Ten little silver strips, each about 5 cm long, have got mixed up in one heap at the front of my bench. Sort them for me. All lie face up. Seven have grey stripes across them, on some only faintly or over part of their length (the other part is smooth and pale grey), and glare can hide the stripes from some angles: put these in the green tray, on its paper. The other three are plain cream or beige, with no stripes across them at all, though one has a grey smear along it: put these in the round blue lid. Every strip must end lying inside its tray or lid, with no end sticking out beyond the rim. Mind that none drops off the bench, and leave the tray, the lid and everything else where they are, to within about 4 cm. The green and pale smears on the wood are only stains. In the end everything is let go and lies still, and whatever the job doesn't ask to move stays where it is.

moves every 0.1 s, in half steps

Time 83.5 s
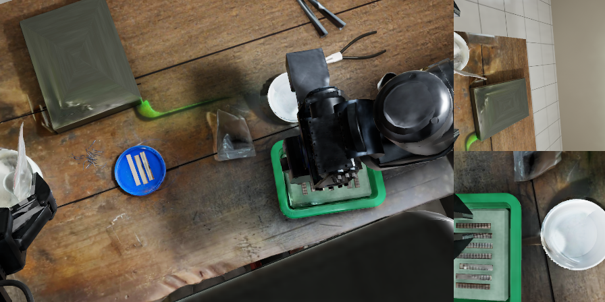C575 R530698294501600499599499514016e604601305 L432659285481558579598502522107e455653175

R480426551
R482440547
R490458535
R494470525
R497484512
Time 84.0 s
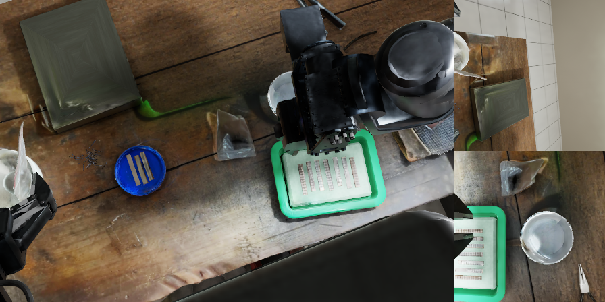C575 R527687301500600500599500514016e605595306 L432659285481558579598502522107e455653175

R498494508
R501498504
R501498502
R499498504
R499498504
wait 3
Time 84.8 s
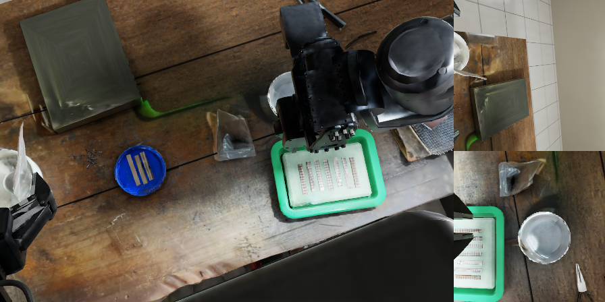C575 R527687302500600500599500514016e605595306 L432659285481558579598502522107e455653175

hold
hold
hold
hold
hold
